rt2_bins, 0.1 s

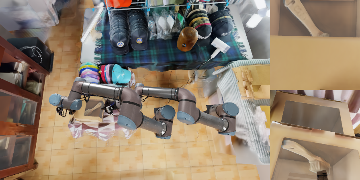R 66 782 227, -8 84 -54, -100 -9 0, 0. L 77 1000 240, -1 -6 -100, -100 9 0, 0. Camera -180 516 1456, 31 -1 -95, -5 -100 0

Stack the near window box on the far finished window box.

0 128 130 127 128 128 128 254 128 130 127 128 128 128 255
